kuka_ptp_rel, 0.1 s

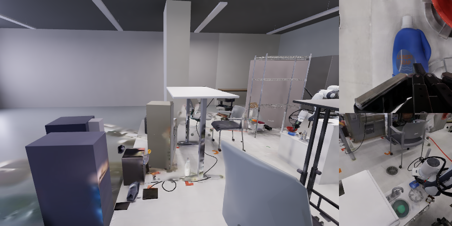R joints 1 82 -7 -81 -13 176 -79, 658 -56 92, 22 -14 -97, -97 -8 -21, 0. Camera 2762 2234 971, -4 -97 -24, -100 5 0

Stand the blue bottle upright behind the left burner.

PTP_REL {A1 0.19, A2 -0.14, A3 -0.23, A4 -0.33, A5 -0.12, A6 0.17, A7 0.21}
